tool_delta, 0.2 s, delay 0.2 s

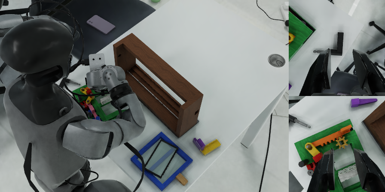R -145 981 688, -7 86 50, 99 0 14, 29. L -286 988 734, -15 97 -20, -96 -10 26, 33. Camera 1054, 0 84 55, 100 0 0

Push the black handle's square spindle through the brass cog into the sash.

R500500500500500500499 L501501511499498504501
